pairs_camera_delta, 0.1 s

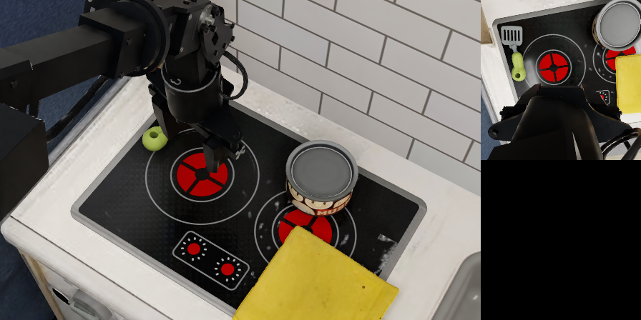R -37 -18 657, 2 51 86, 74 58 -36, 46. Camera 635, 0 -53 -84

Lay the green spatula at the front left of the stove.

position x=-17 y=-15 z=+18 rotation rx=-1.3 ry=-1.1 rz=-0.5 grip=-1
